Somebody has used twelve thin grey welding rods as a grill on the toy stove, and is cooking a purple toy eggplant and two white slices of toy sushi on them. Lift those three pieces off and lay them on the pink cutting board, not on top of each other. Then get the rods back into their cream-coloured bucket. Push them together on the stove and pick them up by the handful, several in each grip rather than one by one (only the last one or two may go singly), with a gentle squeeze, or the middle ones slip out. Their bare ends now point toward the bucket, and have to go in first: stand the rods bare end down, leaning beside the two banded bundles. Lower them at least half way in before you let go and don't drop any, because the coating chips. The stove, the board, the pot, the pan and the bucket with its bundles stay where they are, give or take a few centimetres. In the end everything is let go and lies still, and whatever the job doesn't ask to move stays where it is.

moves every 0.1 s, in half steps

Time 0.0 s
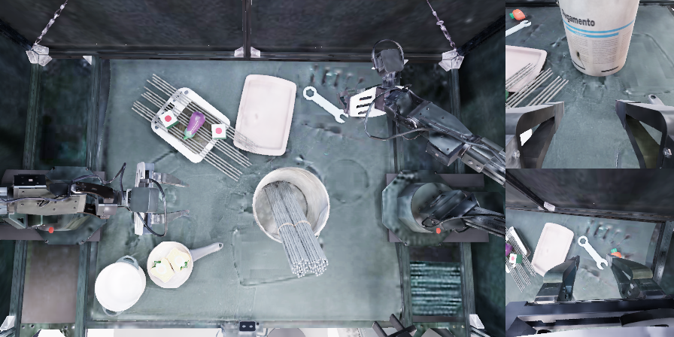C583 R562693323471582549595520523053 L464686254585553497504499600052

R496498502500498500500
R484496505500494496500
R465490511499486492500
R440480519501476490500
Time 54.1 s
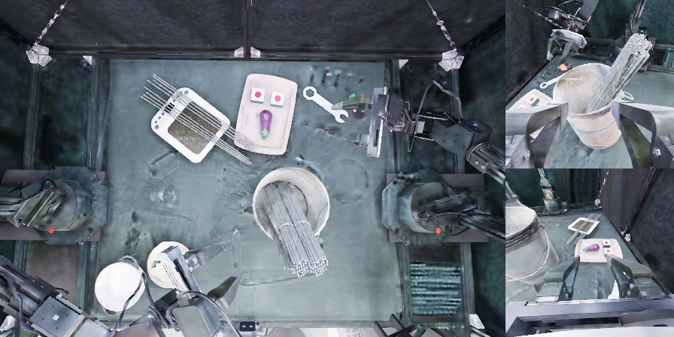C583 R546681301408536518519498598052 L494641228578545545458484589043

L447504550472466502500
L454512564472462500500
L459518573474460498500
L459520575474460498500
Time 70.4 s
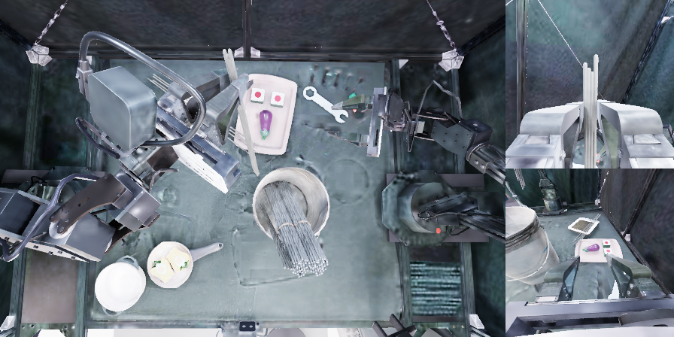C583 R546681301408536518519498598052 L498585284567510573427521565010

L540478429520530502500
L539486427518530502500
L537492425518530502500
L524492454512520501500
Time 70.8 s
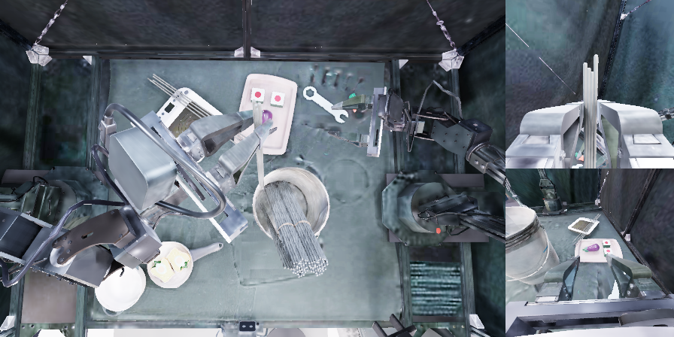C583 R546681301408536518519498598052 L504583271579505561439514578010

L520498460512518501500
L518502459512518501500
L520506458512518501500
L513498469510512499500
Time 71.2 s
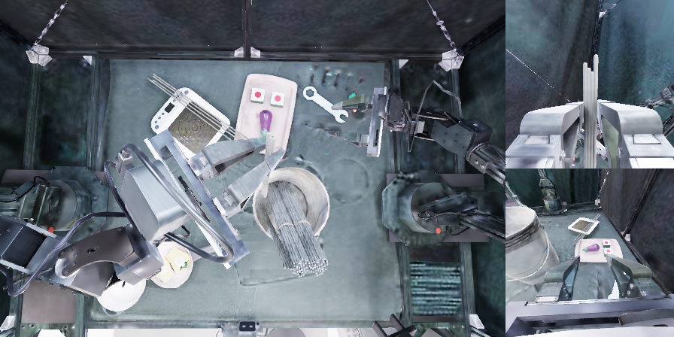C583 R546681301408536518519498598052 L507585264585503553447510584010

L510500477510510499500
L508504481508508501500
L508504481506508501500
L508504481506508499500
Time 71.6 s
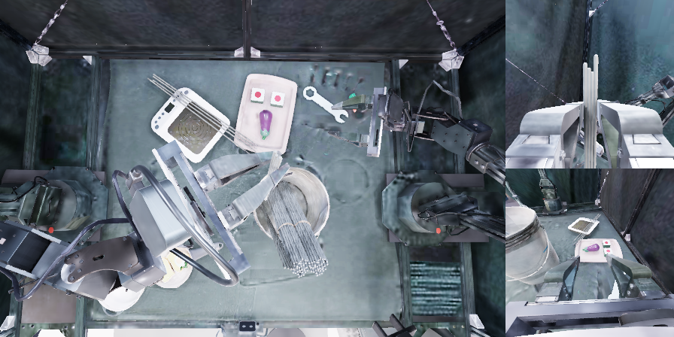C583 R546681301408536518519498598052 L509587261587502549451507587010

L506502482506506499500
L505502484506506499500
L505500484506506499500
L505500486506506499500
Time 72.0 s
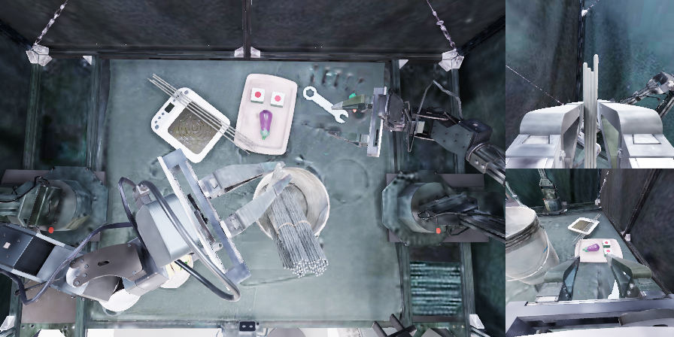C583 R546681301408536518519498598052 L510588258589501546454504589010

L503498490504504498500
L503496494
L500494500
L500494498
L500492500
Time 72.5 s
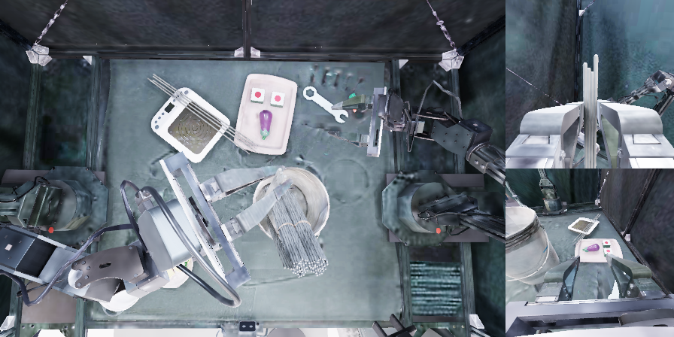C583 R546681301408536518519498598052 L510589258589501545455504589010

L502492498
L500492500
L500494500
L500496500
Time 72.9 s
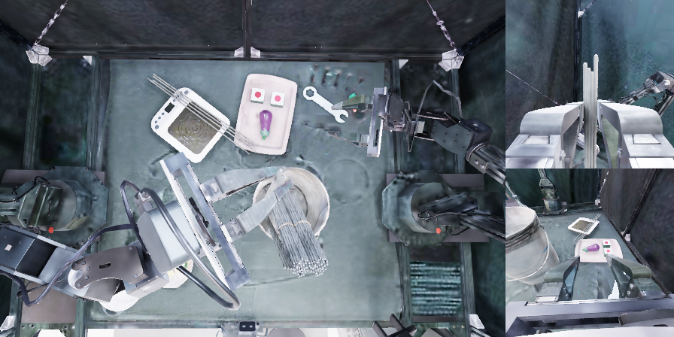C583 R546681301408536518519498598052 L510588257589500545455503589010

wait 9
L503520484504506500500
L511546467508510503500
L509570463510512505500
L509584463512510505500
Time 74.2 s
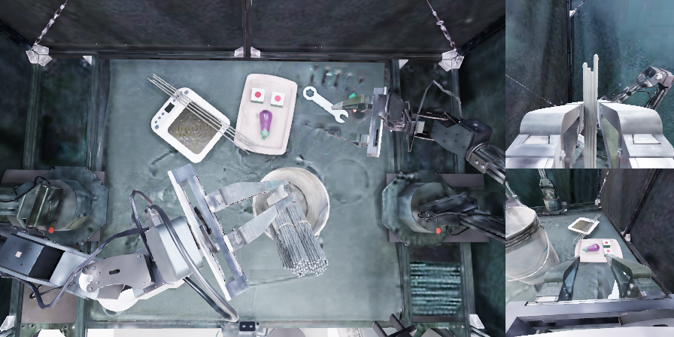C583 R546681301408536518519498598052 L511594253591498541459501591010

L507588468512506505500
L504590472512504505500
L502590474512502505500
L500588474512500505500
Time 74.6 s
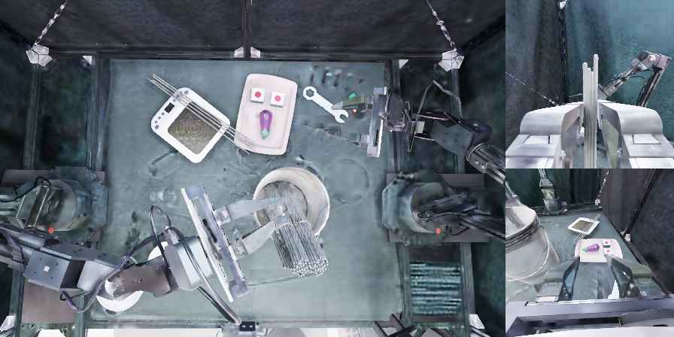C583 R546681301408536518519498598052 L511608249592497538462496592010

L500590476512500505500
L502594474514500505500
L506600474513500507500
L506598476513498507500
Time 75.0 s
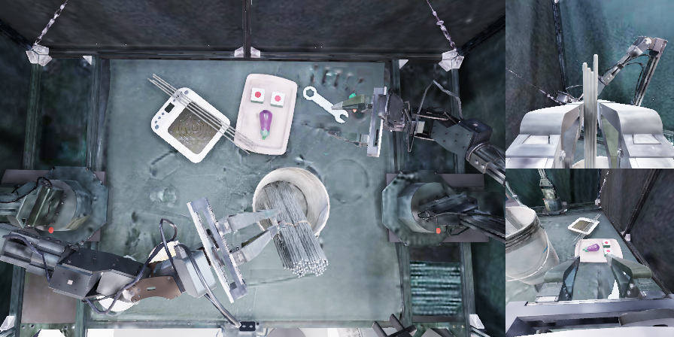C583 R546681301408536518519498598052 L511621245592495538462491592010

L504572482510500505500
L501564486508500505500
L501564488508498505500
L501566488508498505500
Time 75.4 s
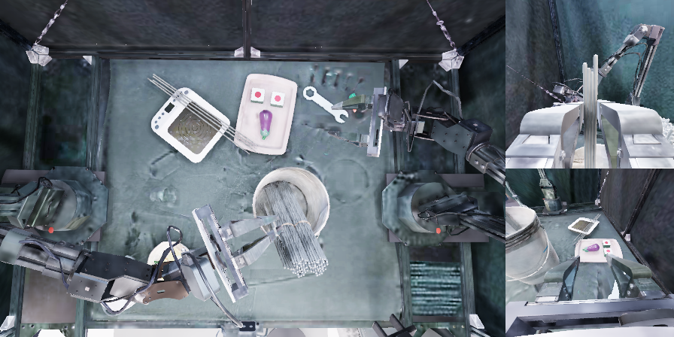C583 R546681301408536518519498598052 L512629242592494538462488592010

L501556490508498505500
L501546492506498505500
L501544494506498505500
L501542494506500505500
